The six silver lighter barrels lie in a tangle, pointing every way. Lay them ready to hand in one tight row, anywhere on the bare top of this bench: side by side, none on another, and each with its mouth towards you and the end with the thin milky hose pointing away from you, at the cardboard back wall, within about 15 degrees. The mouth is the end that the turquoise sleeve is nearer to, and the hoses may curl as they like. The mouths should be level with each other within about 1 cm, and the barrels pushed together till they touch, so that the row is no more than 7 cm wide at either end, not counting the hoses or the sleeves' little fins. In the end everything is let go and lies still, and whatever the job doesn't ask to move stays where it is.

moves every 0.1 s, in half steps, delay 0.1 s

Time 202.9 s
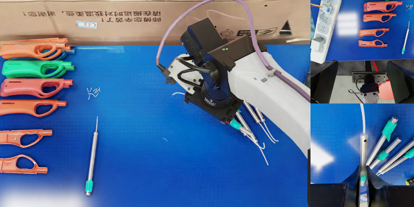C568 R529698321499600509560493580007 L406632313501589546600501494087

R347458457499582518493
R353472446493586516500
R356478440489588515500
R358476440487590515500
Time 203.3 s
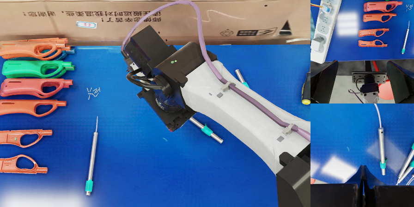C568 R504695315493599514582498558000 L406632313501589546600501494087

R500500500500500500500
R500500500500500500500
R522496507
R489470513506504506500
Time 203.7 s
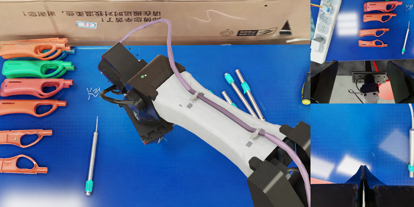C568 R497699310494599510588500547000 L406632313501589546600501494087

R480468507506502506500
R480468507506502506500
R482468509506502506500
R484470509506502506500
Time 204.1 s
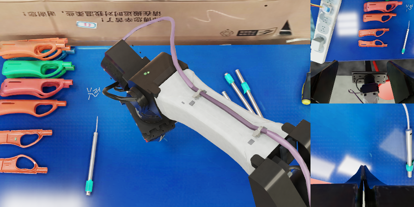C568 R497699311494599511588501547000 L406632313501589546600501494087

R484472507506502506500
R484472507506502506500
R530458536508478504517
R576442564510452501517
R603450576508438498527
R616456575504434496514
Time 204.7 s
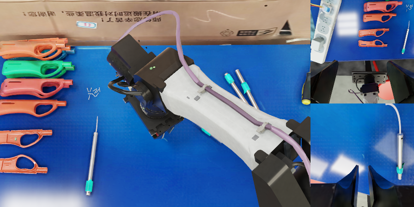C568 R502699316494599511582499557019 L406632313501589546600501494087

R576468540500450496508
R535478508496464498500
R501478488496476500500
R495478482496486500500
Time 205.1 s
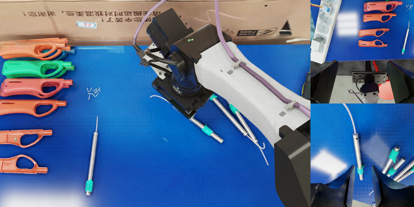C568 R516698326495599510570496572029 L406632313501589546600501494087

R495476482496492500500
R497478484496496500500
R499478484
R499478484
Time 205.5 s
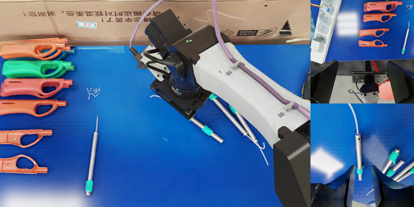C568 R515698326495599510567496575029 L406632313501589546600501494087

R499476484
R499478484
R499478484
R499478484
R499476484
R499476484
R497478486
R495478490
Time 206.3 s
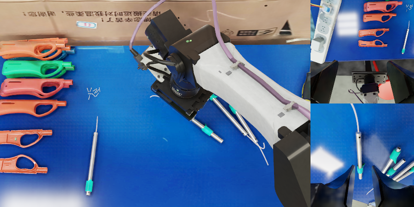C568 R516698325495599509566496575029 L406632313501589546600501494087

R495478490
R495478490
R495478490
R495478490
R496478492
R496478494
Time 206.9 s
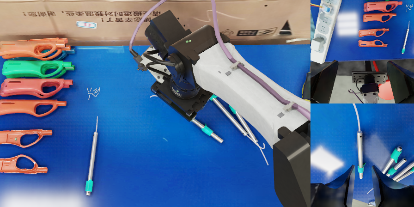C568 R516698324495600508566497575029 L406632313501589546600501494087

R496478498
R496478502
R494478502
R494478504
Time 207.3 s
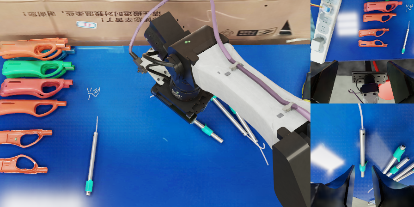C568 R516698323496600506566498575029 L406632313501589546600501494087

R494480506
R494480506
R494480508504500504500
R494496504498500502500
R492514502494498500500
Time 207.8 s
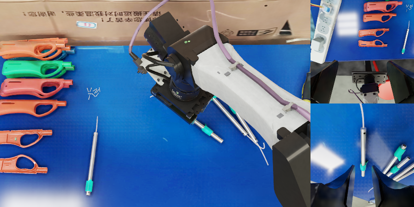C568 R516698323496600506566498575029 L406632313501589546600501494087

R496526498492498498500
R502542494490500495500
R506550492488500493500
R505550490488500493500
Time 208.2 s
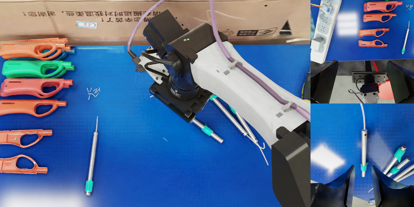C568 R515698323495600505566500576029 L406632313501589546600501494087

R506544492488500493500
R506540492490500495500
R506534494492500494471
R504528494494500496471
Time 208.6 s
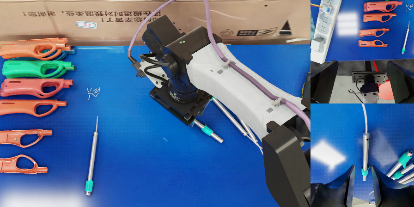C568 R515702322497600501566501576022 L406632313501589546600501494087

R504524496494500496485
R504526496494500496500
R504524496494500496500
R504524496494500496500
R498498504500500500500
R495472510508500506500
R491442517515500509500
R487414523521500515500
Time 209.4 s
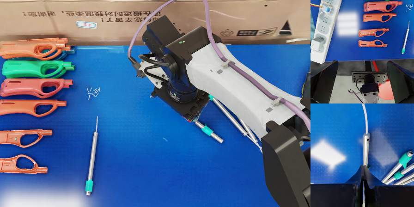C568 R515702322497600501566501576000 L406632313501589546600501494087

R471404516523508517500
R456410508521516517500
R425442486511538513500
R400472468501556512500
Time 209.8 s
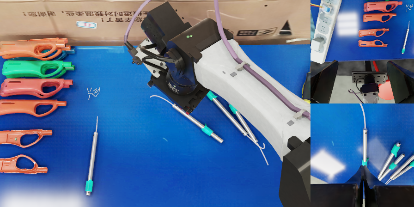C568 R511690324490599511568499574000 L406632313501589546600501494087

R375488451495576510500
R361504444489590511500
R358522442484600507500
R362530440480606505500
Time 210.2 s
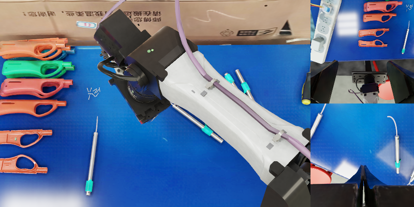C568 R489684315483598514585507552000 L406632313501589546600501494087

R381540449482602499500
R399550456482596493500
R440572471483578485500
R473592482485560479500
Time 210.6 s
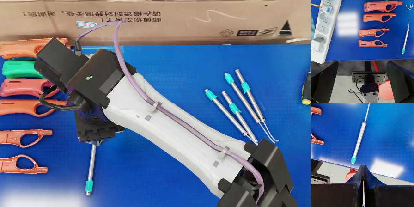C568 R467686304483598511598515513000 L406632313501589546600501494087

R506594492487542475500
R516584501493528476500
R519562511497518482500
R519546515501514486500
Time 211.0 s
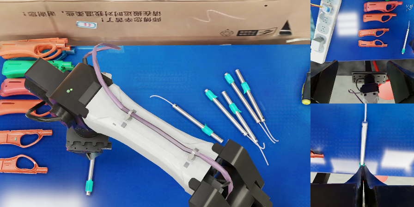C568 R464696300493600504600508495000 L406632313501589546600501494087

R517538517501510488500
R517536517501508488500
R515536515501508488500
R515536515503506490500
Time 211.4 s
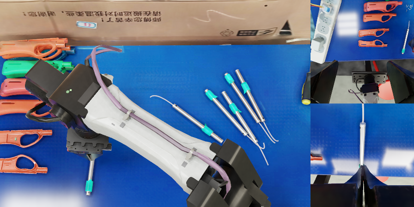C568 R465697300494600504600507493000 L406632313501589546600501494087

R515534513503506490500
R515534515503506490500
R513532515503506490500
R515532515503506490500
